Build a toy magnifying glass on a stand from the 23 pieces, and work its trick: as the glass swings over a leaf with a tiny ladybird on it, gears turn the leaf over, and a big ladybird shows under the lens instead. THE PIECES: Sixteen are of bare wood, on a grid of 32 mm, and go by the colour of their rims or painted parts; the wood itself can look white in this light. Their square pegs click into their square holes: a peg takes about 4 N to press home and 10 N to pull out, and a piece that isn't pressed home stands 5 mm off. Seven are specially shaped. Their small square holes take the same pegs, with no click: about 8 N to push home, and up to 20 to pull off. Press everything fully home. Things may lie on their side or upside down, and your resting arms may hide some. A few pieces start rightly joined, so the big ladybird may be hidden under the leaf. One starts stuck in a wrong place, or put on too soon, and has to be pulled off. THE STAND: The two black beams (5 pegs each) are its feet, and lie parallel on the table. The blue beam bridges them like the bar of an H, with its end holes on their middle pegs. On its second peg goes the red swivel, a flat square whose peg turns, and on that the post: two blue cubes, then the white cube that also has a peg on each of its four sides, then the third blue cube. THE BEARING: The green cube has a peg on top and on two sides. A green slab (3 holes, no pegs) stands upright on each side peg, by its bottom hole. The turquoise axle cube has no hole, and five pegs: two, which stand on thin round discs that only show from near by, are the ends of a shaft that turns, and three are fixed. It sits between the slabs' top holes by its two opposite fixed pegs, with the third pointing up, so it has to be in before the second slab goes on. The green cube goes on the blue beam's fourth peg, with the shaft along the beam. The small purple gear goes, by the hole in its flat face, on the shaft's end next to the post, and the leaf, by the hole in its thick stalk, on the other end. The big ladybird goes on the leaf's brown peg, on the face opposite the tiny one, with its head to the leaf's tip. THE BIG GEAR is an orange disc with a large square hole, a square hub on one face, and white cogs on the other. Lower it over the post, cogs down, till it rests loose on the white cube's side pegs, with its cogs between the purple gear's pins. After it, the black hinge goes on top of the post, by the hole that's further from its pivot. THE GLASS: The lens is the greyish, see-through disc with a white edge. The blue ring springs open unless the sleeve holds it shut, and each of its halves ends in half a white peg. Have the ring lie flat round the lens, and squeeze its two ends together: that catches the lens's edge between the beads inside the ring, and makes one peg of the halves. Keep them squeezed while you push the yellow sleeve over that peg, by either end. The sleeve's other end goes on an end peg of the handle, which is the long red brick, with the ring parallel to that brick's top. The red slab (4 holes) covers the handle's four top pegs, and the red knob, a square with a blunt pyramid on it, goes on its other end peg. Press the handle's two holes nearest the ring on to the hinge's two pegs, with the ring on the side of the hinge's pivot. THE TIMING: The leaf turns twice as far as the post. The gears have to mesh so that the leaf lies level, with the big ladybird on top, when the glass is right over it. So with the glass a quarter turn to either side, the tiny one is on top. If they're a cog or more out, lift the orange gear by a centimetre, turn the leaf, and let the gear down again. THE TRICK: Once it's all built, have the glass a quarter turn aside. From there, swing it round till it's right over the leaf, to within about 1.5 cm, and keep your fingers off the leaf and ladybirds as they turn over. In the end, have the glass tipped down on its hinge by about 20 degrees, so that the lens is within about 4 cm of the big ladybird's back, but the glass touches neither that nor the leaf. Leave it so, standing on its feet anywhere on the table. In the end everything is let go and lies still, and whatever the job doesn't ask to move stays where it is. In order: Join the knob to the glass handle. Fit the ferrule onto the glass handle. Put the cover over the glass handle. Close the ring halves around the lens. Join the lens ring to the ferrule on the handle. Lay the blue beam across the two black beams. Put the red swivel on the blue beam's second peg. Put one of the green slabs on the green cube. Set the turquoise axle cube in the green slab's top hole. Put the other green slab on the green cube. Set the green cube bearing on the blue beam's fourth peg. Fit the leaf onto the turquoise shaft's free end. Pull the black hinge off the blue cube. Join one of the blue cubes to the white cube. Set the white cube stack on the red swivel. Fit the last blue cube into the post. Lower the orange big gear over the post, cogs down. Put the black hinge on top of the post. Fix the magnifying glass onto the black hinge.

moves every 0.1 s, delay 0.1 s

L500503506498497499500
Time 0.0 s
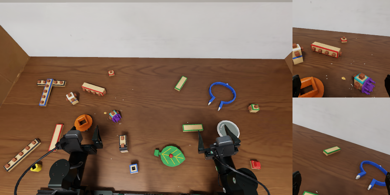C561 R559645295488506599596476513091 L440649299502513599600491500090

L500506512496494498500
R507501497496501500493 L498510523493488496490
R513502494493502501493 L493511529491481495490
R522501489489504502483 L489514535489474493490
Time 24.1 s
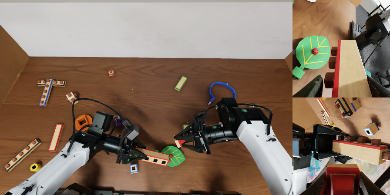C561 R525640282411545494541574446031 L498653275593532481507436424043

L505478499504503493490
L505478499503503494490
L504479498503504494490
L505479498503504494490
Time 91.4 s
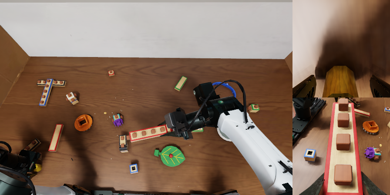C561 R510638290412546487479486597032 L378688266501600503519497598058

R500496499 L500501500500501500460
R500496499 L501501500500501500460
R499496499 L501500500500501500464
R499496499 L501500500500500500471
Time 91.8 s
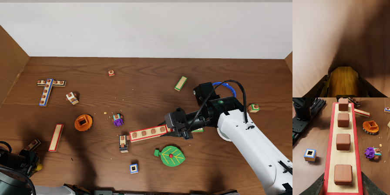C561 R510638290412546487479486597032 L378688267500600503520497598029

R499496499 L501500500500500500471
R499496499 L501500500500500500471
R499496499
R500496499
R500496499
R499496499
R499496499
R499496499
R499496499
R500496499
R500496499
R499496499
R499496499
R499496499
R499496499
R499496499 L497487504502501501490
R500496499 L494473508504501503490
R500497499 L498462514506503502490
R499496499 L497452520508506503490
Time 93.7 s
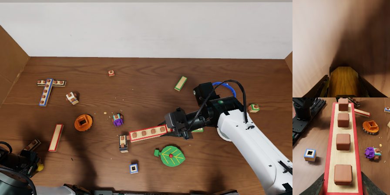C561 R510638290412546487479486597032 L380687266504600503519497598029

R499496499 L506450531512511501490
R499496499 L518451540516515499490
R499497499 L529453543519518496490
R499497499 L534453543520518494490
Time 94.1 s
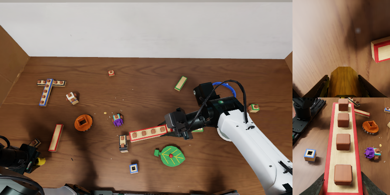C561 R510638290412546488479486597032 L388676272511599510529488595029

R500497499 L538452542521519493490
R500497499 L540452541522519493490
R505488502502501502490 L543451537522518492490
R511480504506502503490 L545451534522518491490
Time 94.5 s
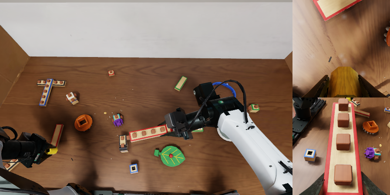C561 R511638290412546487479486597032 L405666281528594520543469585029

R519468503512503505490 L548450531523518490490
R524460500517503508490 L549450528523518489490
R521465496521503511490 L552450524523517487490
R516474494525503514490 L553450521524517486490
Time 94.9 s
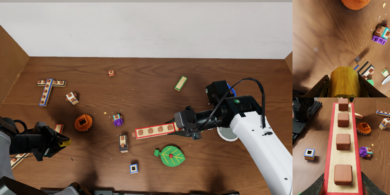C561 R517629290411545496484478596032 L423655286547584527550450570029

R506490491521502514490 L556452514523517484490
R499503490516501513490 L558454508522516482490
R493512489509500511490 L558455503522516481490
R490517488502500509490 L559456499521515479490
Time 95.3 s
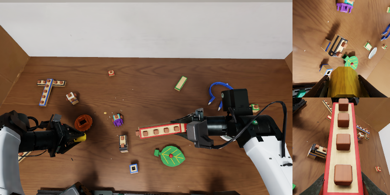C561 R519624289406533511491445583032 L442644287566569528550431552029

R487522488497500507490 L558458493521515477490
R484526489494499506490 L556458490520514475490
R486528490491500504490 L551460487520512475490
R489528492489501502490 L547461485519511475490
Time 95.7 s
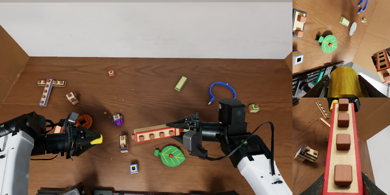C561 R515628288404523514494433574032 L460635283585548523539414533029

R494522494489502501490 L538467486517508478490
R498516497490502500490 L531471488514506480490
R500513498492502499490 L523478494510503484490
R500512499494502499490 L519482499508501489490
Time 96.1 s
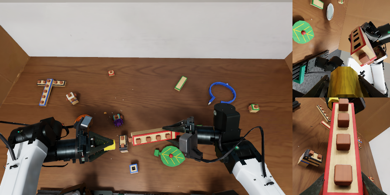C561 R513631286403521513496437577032 L473629277595527518524405517029

R500512498495501498490 L515486504502499491490
R500512498495501498490 L514488503491498491490
R500512498495501498490 L509490500485498491490
R500511499497501499490 L505491496483498492490
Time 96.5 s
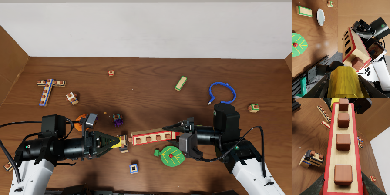C561 R513631286403522512496438579032 L477628279596521520521402503029

R500510499497501499490 L503491498489499494490
R500511499496501499490 L502491499495500496490
R500511498496501499490 L502490498498501497490
R500511498496501499490 L502491498500501497490
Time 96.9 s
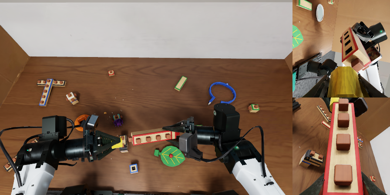C561 R513631286403522513496438578032 L478628279596520520517403515029

R500511498496501499490 L502490499
R500511499496501498490 L502490499501501497490
R500511499496501498490 L502490499501501497490
R500511499497501499490 L502490499502501498490
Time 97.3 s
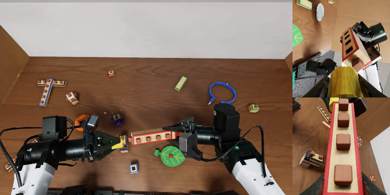C561 R513631286403522513496439579032 L478628278596520520517403517029

R500510499 L502490499502501498490
R500511499497501499490 L502491499502501498490
R500511498496501498490 L502491499502501498490
R500511498496501498490 L502491499502501498490
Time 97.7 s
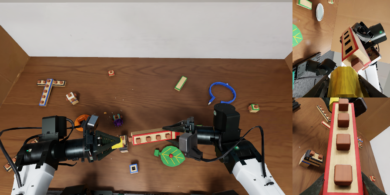C561 R513631286403522513496438578032 L478628278596520520517403517029

R500511498496501499490 L502491498502501498490
R500510499497501499490 L502491498502501498490
R500516497495501498490 L502492498501502498490
R500520496494501497490 L502492499501502498490
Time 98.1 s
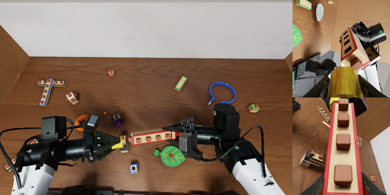C561 R513631286403522513496439579032 L478628278596520520517403517029

R500523496493501496490 L502491500502502498490
R500521496494501497490 L501490500503501498490
R500518498495501497490 L501490500504501498490
R500517498496501498490 L501490500504501498490
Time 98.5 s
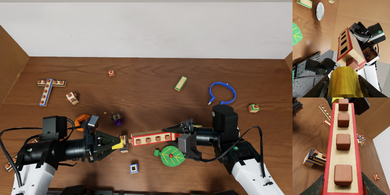C561 R513633285404523512496441580032 L478629278596520519517403519029

R500508500498501499490 L501490499504501498490
R500501502500500500490 L501490499503501498490
L501490500504501498490
R500501502 L501490500504501498490
R500501502 L501490499503501498490
R500501502 L501490499503501498490
L502490500504501498490
L501490500503501498490
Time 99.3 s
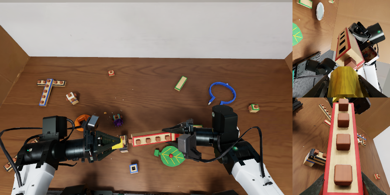C561 R513634285404524512496441581032 L478629278596520519517403518029

L502490499502501498490
L502491498
L502490499502501498490
L501491499502501498490
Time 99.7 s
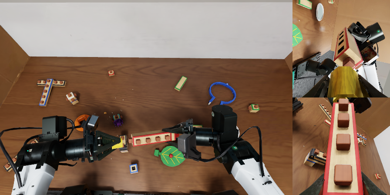C561 R513634286404524512496442581032 L478628278596520520517403517029

L501491499502501498490
L502491499502501498490
L501491499502501498490
L501491499502501498490
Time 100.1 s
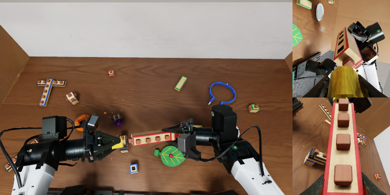C561 R513634286404524512496441581032 L478628278596520520517403517029

L501491499502501498490
L501491499503501498490
L501491499502501498490
L502492498502501499490
L503494497
L505492498
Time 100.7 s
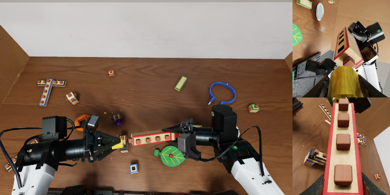C561 R513634286404524512496441581032 L478628278596520520517403517029

L507490499
L507491499
L507495499495500499490
L506498500494499499490
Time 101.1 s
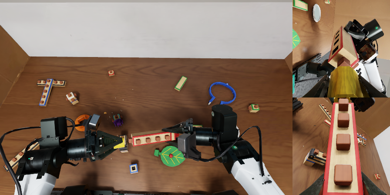C561 R513634286404524512496441581032 L480627278596518520517402510029

L506498500494499499490
L505497500494499499490
L503496500495499500490
L502496500496499500490
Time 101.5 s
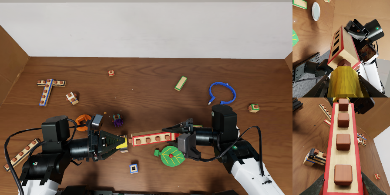C561 R513634286404524512496441581032 L482627278597518519516402514029

L501496500
L501495500
L501495500
L501495500
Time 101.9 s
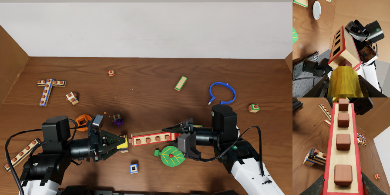C561 R513634286404524512496441581032 L482628278596518519515403517029

L500495500
L500495500
L500495500
L500495500
L500495500
L500495500
L500495500
L500495501
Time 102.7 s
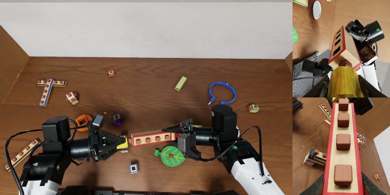C561 R513634286404524512496441581032 L482628278596519519515403518029

L500495501
L500495501
L500495501
L500495501
L500495501
L500495501
L500495501
L500495501
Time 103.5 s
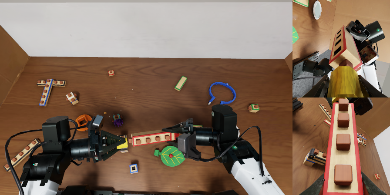C561 R513634286404524512496441581032 L482628278596519519516403517029

L500496501
L501498500
hold
hold
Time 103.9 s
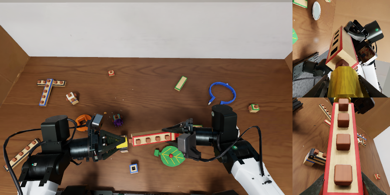C561 R513634286404524512496441581032 L482627278596519519516403516029

hold
hold
hold
hold
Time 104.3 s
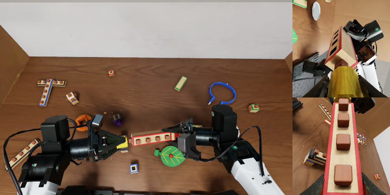C561 R513634286404524512496441581032 L482626278596519519516402515029

hold
hold
hold
hold
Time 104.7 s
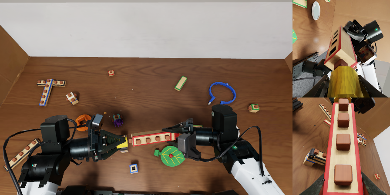C561 R513634286404524512496441581032 L482626278596519519516403516029

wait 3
L501503502
L502505504501500500490
L502506503
L501509500495499500490
L501510499495499500490
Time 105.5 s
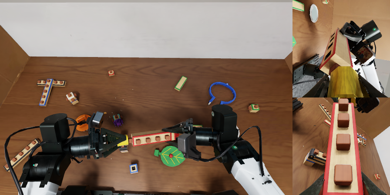C561 R513634286404524512496441581032 L483625280596518519516402511029

L501509500496499500490
L501509500495499500490
L502509500495499500490
L502509500496499500490
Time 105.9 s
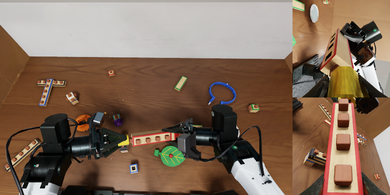C561 R513634286404524512496441581032 L483625280596518520516402512029

L501509499496499500490
L501509498495500500490
L501509498495500500490
L501509498496500500490
